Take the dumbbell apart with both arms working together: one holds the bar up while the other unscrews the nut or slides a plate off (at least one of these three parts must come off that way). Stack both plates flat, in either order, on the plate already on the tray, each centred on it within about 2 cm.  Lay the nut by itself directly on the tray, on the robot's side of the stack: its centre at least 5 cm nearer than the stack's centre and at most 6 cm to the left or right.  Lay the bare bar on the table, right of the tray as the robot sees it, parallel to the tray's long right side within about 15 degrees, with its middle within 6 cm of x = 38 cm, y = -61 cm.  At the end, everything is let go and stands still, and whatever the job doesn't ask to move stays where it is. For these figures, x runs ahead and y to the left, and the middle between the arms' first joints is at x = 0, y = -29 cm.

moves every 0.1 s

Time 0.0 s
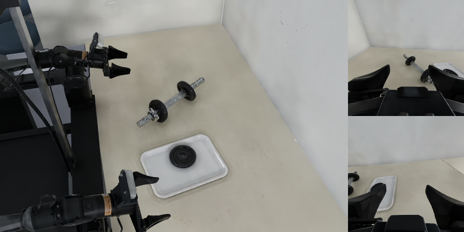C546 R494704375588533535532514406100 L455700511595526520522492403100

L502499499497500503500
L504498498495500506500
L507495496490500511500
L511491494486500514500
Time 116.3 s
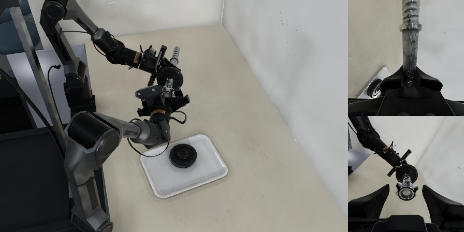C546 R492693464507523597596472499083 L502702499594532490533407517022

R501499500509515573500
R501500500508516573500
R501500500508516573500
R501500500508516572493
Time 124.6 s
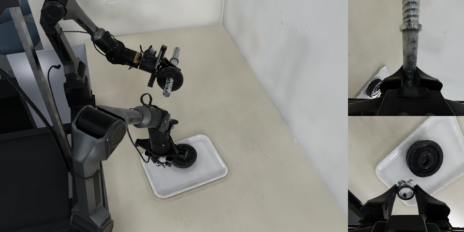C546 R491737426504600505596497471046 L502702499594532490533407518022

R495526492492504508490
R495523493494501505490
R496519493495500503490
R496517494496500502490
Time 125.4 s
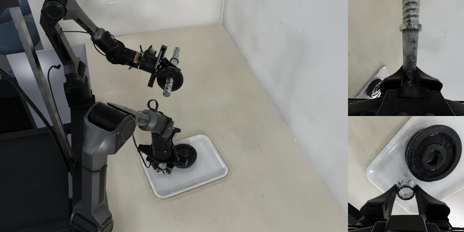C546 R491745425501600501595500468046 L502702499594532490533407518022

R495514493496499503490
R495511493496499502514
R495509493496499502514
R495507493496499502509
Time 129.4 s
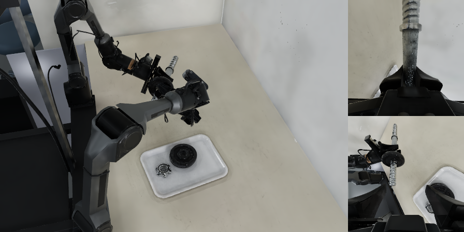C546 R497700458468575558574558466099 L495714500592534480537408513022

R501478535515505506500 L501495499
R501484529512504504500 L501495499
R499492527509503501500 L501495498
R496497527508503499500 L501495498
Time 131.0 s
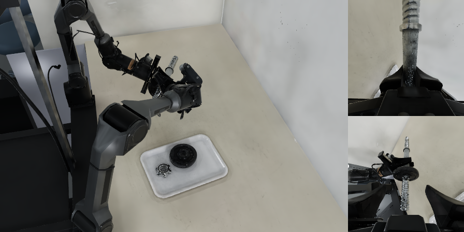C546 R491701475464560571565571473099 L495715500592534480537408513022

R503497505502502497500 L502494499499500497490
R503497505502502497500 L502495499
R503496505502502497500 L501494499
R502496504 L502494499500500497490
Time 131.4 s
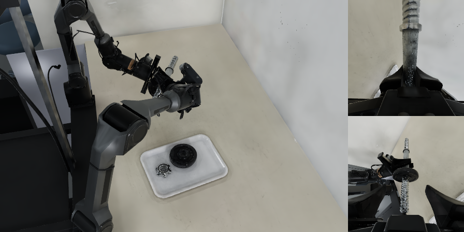C546 R491701476466560572566570473099 L495715500592534480537408513022

R501497502 L502494499499500497490
R500497501 L502494499
R500497500 L502494499499500497490
R500497500 L502494499
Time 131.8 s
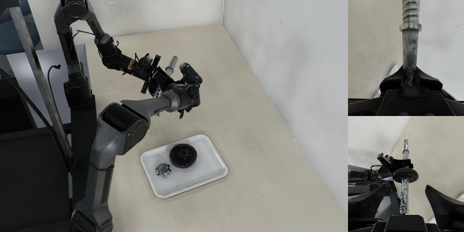C546 R491701476467560573566570473099 L495715500592534480537408513022

R500497500 L501494499
R500498500 L501494498
L501494498
L501494498
L501494498
R498504507500499499500 L501494498
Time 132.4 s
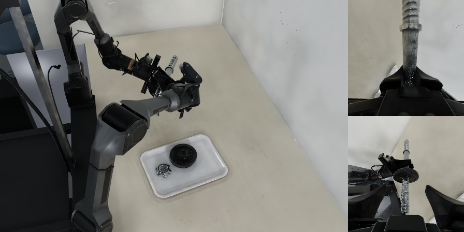C546 R491701476467560573566570473099 L495715500592534480537408513022

R497508514501497498500 L501494498
R495513521501497497500 L501494498499501497490
R495518524501497497500 L501494499
R496518521 L502494499499500497490
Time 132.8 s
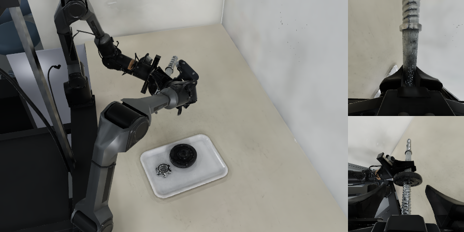C546 R489704482466560573570568476099 L495715500592534480537408513022

R497516517 L502494498499501497490
R497514515 L502494498499501497490
R498512513 L502494499499500497490
R498511511 L502494498499500497490
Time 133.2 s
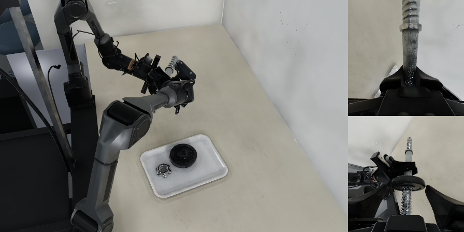C546 R487707486466560573570567477099 L495715500592534480537408513022

R499510509 L502494499499501497490
R499510509 L501494499499501497490
R498510509 L502494499499500497490
R498509509 L502493498499500497490
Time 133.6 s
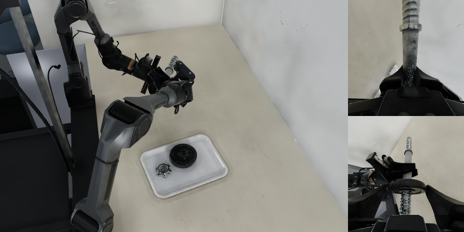C546 R487709488467560573570567476099 L495715500592534480537408513022

R498508508 L502493499499500497490
R499506505 L502494500499500497490
R500505504 L502494499499500497490
R500505503500500500460 L501493499499500497490
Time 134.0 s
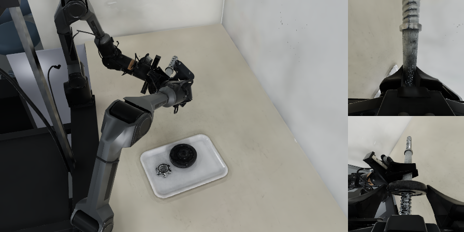C546 R487710489467560573570567476096 L495715500592534480537408513022

R500504503500500500460 L501494499499500497490
R498503502500500500460 L501494499499501497490
R498503502500499501460 L501494498499501497490
R498503502500499501460 L501494498499501497490
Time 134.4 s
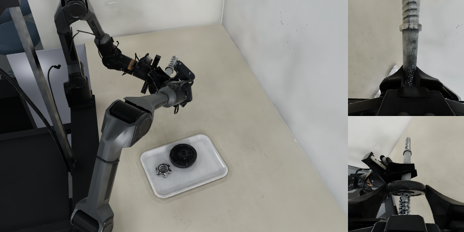C546 R487710490468560573570567476094 L495715500592534481537408513022

R498503501 L501494497499501497490
R499503501 L501494497499501497490
R499503500 L501494497499501497490
R499502500 L501493497499501497490
L501493497499501497490
L502493497499501497490
L502493497499501497490
L501492497499501496490
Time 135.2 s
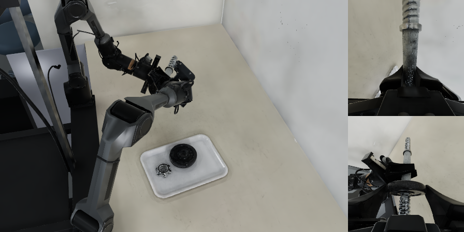C546 R487711490467560573570567476094 L495715501592535481537408513022

R498499495499501501490 L502492497499501496490
R497498491499502502490 L502492497499501496490
R494495478498503503490 L502492497499501496490
R492491466498503504490 L502491499499501496490
R491488457498502503490 L503491502499499496490
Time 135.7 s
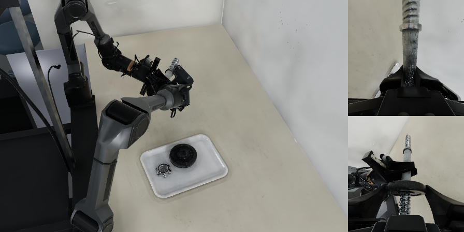C546 R485710484468560573567569473094 L494715497591535477538408511022

R490486453 L504491507499497496490
R491487458 L504492508499496496490
R491487457 L504493507498497497490
R491486455 L503494504498498498490
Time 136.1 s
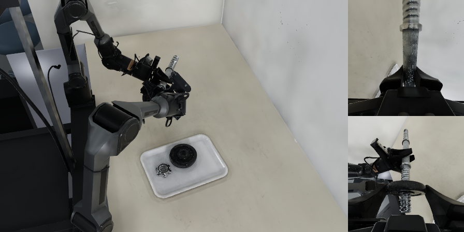C546 R483707471469561573567569471094 L495714499592534479536407510022

R490487458 L502495502498499498490
R494491458500501503490 L501496499
R497494457499503504490 L501497498
R509505462497509508490 L501491498500501498490
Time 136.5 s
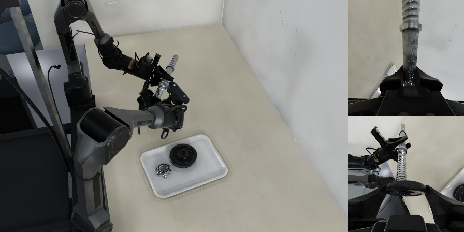C546 R481707460468561572565570470094 L496713500593531480534407514022

R522510471496514510490 L499487497506503498490
R522499485499511507490 L495498496510505501490
R523497491499514508490 L493498495516506504490
R522500492497517511490 L492498495521506506490
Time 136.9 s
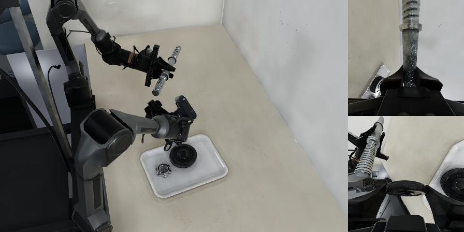C546 R487714452471565571554572456094 L497701500596520480523404513022

R522502491495520514490 L492500497522505507490
R522502490495522515490 L493504499521505508490
R521501490494522514490 L495514500528506506490
R520501490494522514490 L495522502536506504490
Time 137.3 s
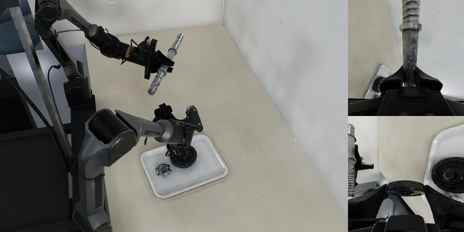C546 R493718449476567570531574440094 L497694498595520477519402496022

R520501491494522514490 L496526504551508499490
R520503490494522514490 L497527505563511496490
R520503489493522513490 L497526505571513493490
R520503488493522513490 L497525505573513492490
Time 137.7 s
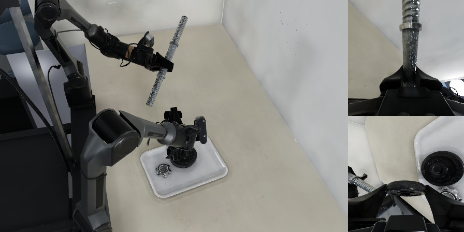C546 R498722446481571568505570428094 L496694498595521477503420441022

R520503488493521513490 L497525505573513492490
R520502489494520512490 L497526505568512493490
R517498493497515508490 L497526505551508498490
R517495495498513506490 L497525506544507500490
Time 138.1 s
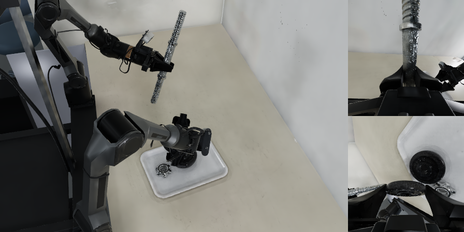C546 R501727443483575564483562423094 L496694498595521477483472406022

R516493496498512505490 L497525506538505502490
R516493496498512505490 L497525506536505502490
R516493495498512504490 L497525505536505502490
R514492496499509502490 L498525505527503504490
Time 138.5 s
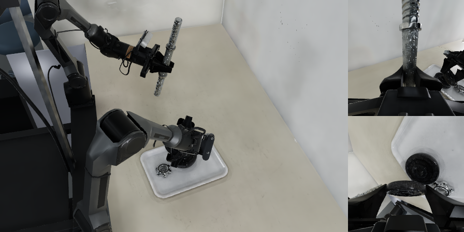C546 R503729442484577562472557423094 L496694498595522477476501403022

R514492496499509502490 L498525505535505502490
R515492496499509503490 L497524505544507499490
R514491497500509503490 L497524505543507500490
R512490498498522513490 L498524505551509498490
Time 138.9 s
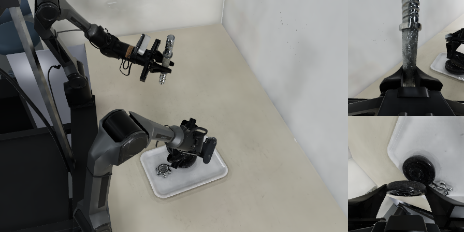C546 R505730441485578560462552423094 L496694498595522477469544416022

R510489499497535524490 L498524505556510496490
R509488499496546533490 L498524506564511493490
R509488500496549536490 L498524506567512492490
R509488500496550537490 L498524506567512493490
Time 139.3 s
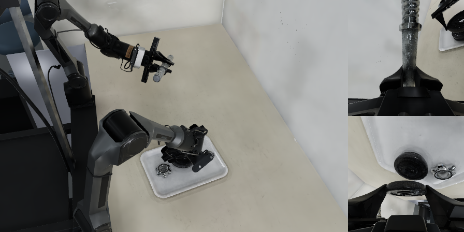C546 R505730441485578560423529443094 L496694498595522477470586459022

R509488500495550537490 L498524506565512493490
R509487499497535524490 L498523505557510495490
R509487499500519512490 L498523505548508498490
R508487499501507502490 L498523505530504503490
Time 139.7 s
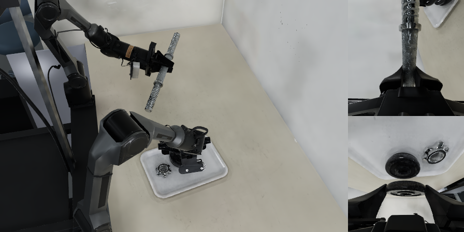C546 R505731441485579560402498479094 L496695498595522477484595526022

R508487500502504499490 L498523506516500506490
R507487500502503499490 L497524506507498509490
R507487500502503499490 L497524506504497510490
R507488500502503499490 L497524506503497510490
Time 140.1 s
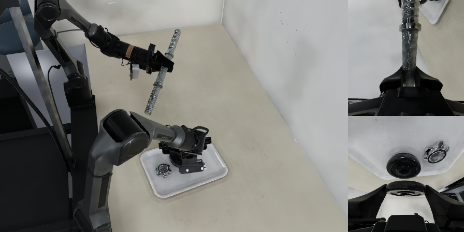C546 R506730440486579560402497481094 L496694498595522477487593534022

R505490500 L497524506503497510490
R502493501 L498523506503497510490
R499496500 L498521506502497509490
R499498500 L498517504502498507490
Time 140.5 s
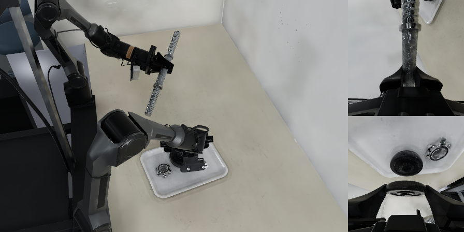C546 R507728441488578562401499483094 L496698499594528479480592535022

L498511502501499504490
L499506500
L500502500
hold
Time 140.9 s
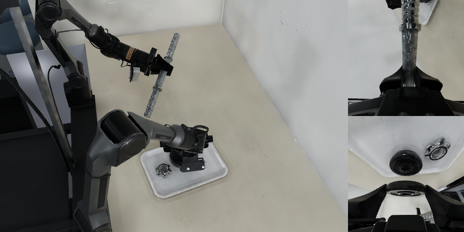C546 R507727441488578562402499483094 L495700499593531480478591536022

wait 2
R499509499
R499518498
R500525497499500500490
R501529496
R501527496
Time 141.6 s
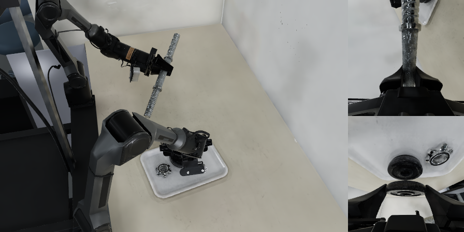C546 R507733440487578562402499481094 L495700499593531480478591536022

R501523497
R501519497
R501517497
R500516497
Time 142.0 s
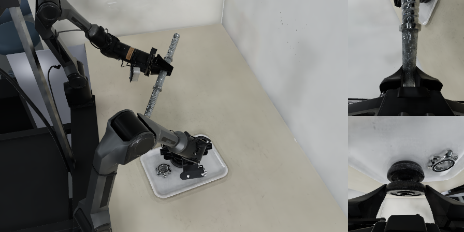C546 R507737440488578562402499482094 L495700499593531480478591536022

R500516497
R499517497
R499516497
R499513497498501501514
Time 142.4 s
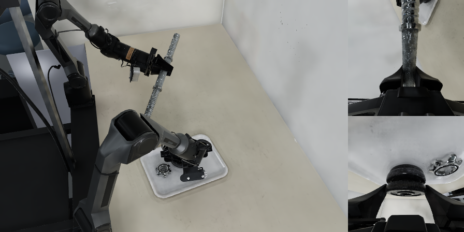C546 R507739440488578562402499482094 L495700499593531480478591536022

R498510497498501501507
R498509497498501501505
R497510496
R496511496
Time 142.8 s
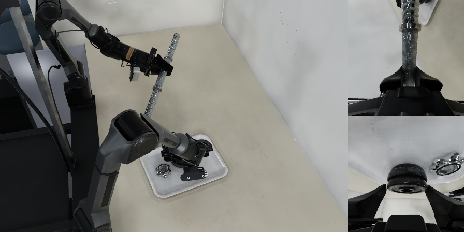C546 R508739440489577563402500483099 L495700499593531480478591535022

R496510496
R497510496
R497509496
R498507497
R499504498
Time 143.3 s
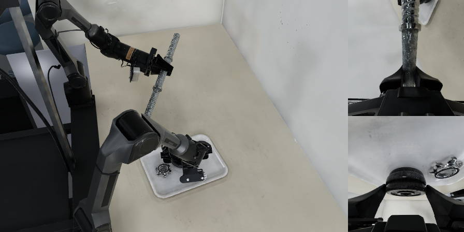C546 R507741439489578561401499483099 L495700499593531480478591535022

R500502499
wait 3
R500492500
R500484500
R502470500501501500500
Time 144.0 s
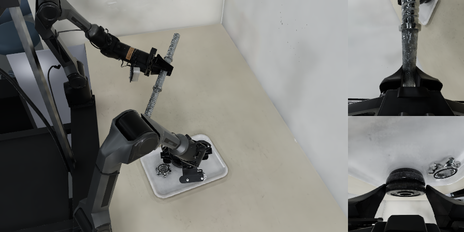C546 R507740439489579560401498484099 L495700499593531480478591535022

R505457501502503500500
R504463503503502500500
R510463502505508502500 L505500495500502500490
R515460502507513504500 L510500491501504500490
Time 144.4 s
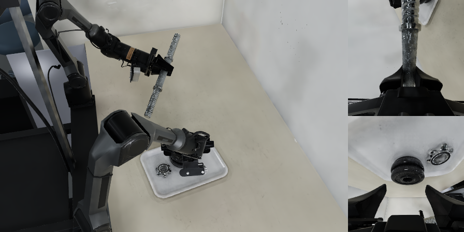C546 R509730439491577563401497490099 L496700499593531479478591535022

R514466502506511503500 L509499492501504499490
R516463504508513504500 L515499485502506498490
R517460505509515506500 L522499479503509497490
R513466504508512505500 L518498482503507497490
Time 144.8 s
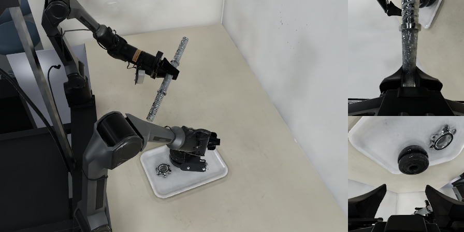C546 R514721440498573568400493504099 L502701494591531473481590538022

R514463507510512507490 L520497482503507496490
R515459510511514508490 L523496479503508495490
R516454514513516511460 L528497475504509494490
R515452517514516512460 L530496473504510493490
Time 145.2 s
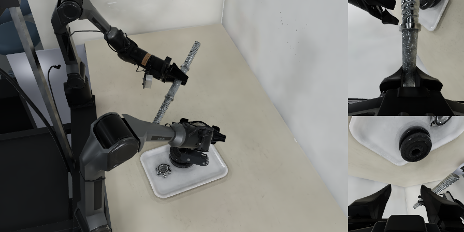C546 R519712443503567574403483519064 L510702487589529465488590543022

R512454520514514514476 L530495472504509492490
R509456523514513516495 L530494473504509492490
R506463521512510514500 L529494473504508491490
R502471518509507512500 L527493474503507490490
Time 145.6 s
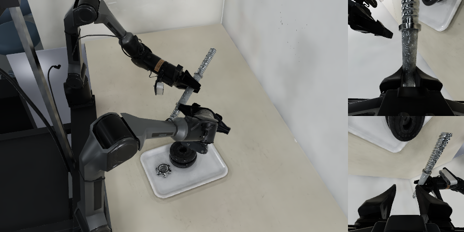C546 R523700449506558581411467530050 L521703479586525456498588547022

R499482513506503509500 L519492481503505492490
R497489509504501506500 L516491484502504492490
R497493506503500503500 L514490487502503493490
R497493504502500502500 L513490488501503493490
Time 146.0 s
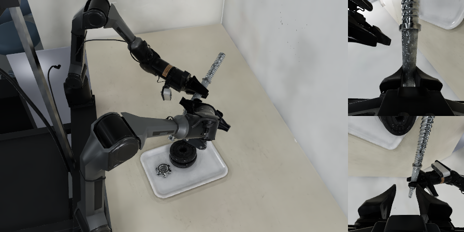C546 R523698451505557582413462532050 L527704474585522452505587549022

R498493504 L511489489501503493490
R498494503 L509488490501502493490
R498494503 L507488492501502494490
R498495503 L506487492501502494490
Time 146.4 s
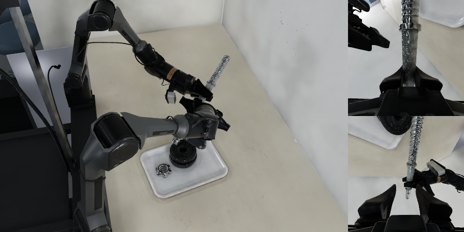C546 R523698451505556583414461532050 L530705471584520450508587549022

R498495502 L506487493501501494490
R499497501 L506486493501501494490
R499498501 L505486493501501494490
L503486496500501495490
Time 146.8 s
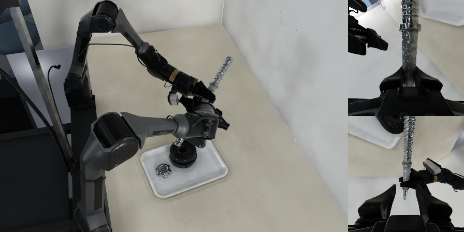C546 R523697452504556583414460531050 L532705470584519449511586550022

L501486498500501495490
L500486499500500496490
L500486499500500496490
L500486499500500496490
L500487499500500496490
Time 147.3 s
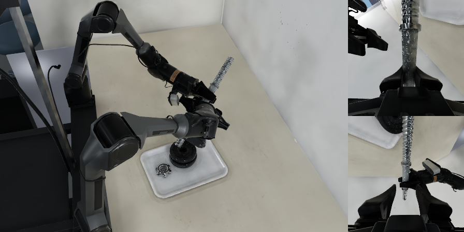C546 R523697452504556583414460531050 L533705469584518449512586550022

L500488499500500496490
L500490499
L500494499
L500498500
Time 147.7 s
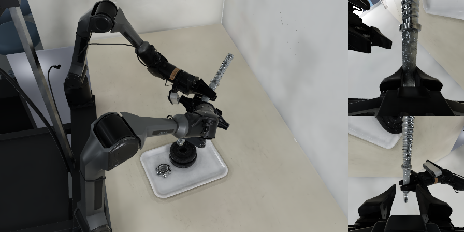C546 R522697452504556583414460531050 L533702469585515449515585550022

hold
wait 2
R498507505501501499500
R496514510501502497500
R496523516500503497500
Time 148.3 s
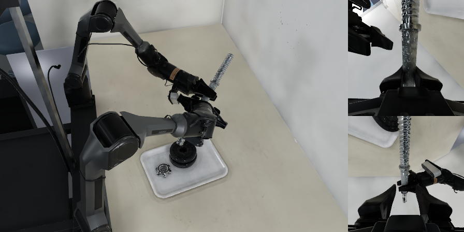C546 R521698454504554584414460530050 L533702469585515449515585550022

R498527518499503497500
R500526516498503498500
R502524514498502499500
R503521512
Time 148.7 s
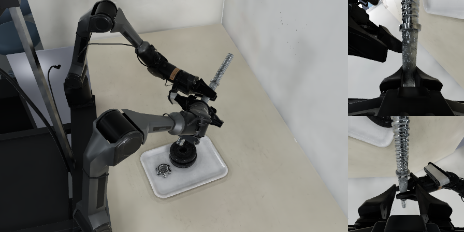C546 R520704460507554584414461532050 L533702469585515449515585550022

R504519510
R505515509
R505512508
R505511507
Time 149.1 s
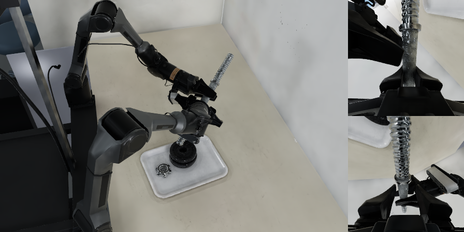C546 R520707464508554584414461533050 L533702469585515449515585550022

R504511506
R504512506
R504512506
R504510504
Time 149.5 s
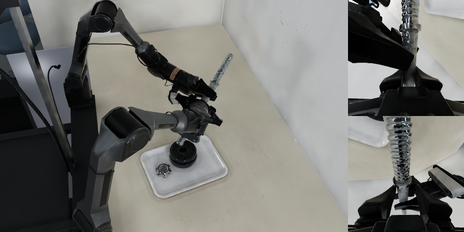C546 R520708466508554584414461533050 L533702469585515449515585550022

R503508501
R503508499498500499460
R503507499498500499460
R502507499498500499466
